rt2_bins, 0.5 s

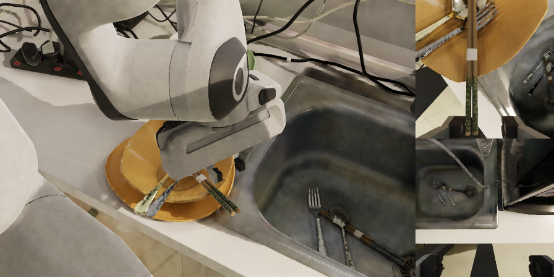R 330 -260 354, 5 1 -100, -2 -100 -1, 78. L 319 207 136, -12 -21 -97, 86 -50 1, 32. Camera -117 7 733, 59 32 -74, 49 -87 1

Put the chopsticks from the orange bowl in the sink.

0 128 128 128 128 128 128 0 128 128 128 128 128 128 150
